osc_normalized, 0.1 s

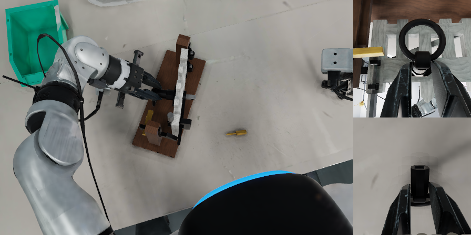R 235 -376 33, 7 17 -98, 88 -47 -2, 18. L 312 18 105, -28 -64 -72, 90 -43 2, 18. Camera 91 48 675, 27 -8 -96, -30 -95 0

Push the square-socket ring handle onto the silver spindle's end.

[0.000, 0.000, 0.000, 0.000, 0.000, 0.000, 1.00, 0.000, 0.000, 0.000, 0.000, 0.000, 0.000, 1.00]
